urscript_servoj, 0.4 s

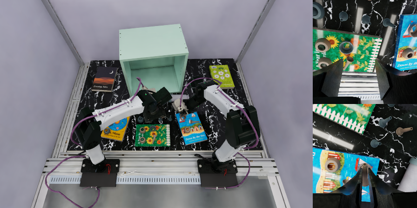R joints 18 95 69 -63 -41 -100, 260 -131 115, -18 63 -76, 90 42 13, 9. L joints -55 101 84 -59 -14 -65, 225 11 132, 35 -6 -93, 20 -97 13, 56. Camera -170 -14 957, 51 3 -86, 1 -100 -2
servoj([0.3082, 1.6517, 1.2063, -1.0995, -0.7098, -1.7416]) # right
rq_move(229) # right
servoj([-0.9525, 1.7584, 1.4687, -1.0241, -0.2523, -1.1399]) # left
rq_move(91) # left

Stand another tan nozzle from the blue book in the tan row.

servoj([0.2544, 1.7822, 1.2296, -0.7670, -1.0664, -1.3960]) # right
rq_move(248) # right
servoj([-0.8258, 1.8644, 1.5252, -1.2470, 0.0061, -1.2270]) # left
rq_move(90) # left
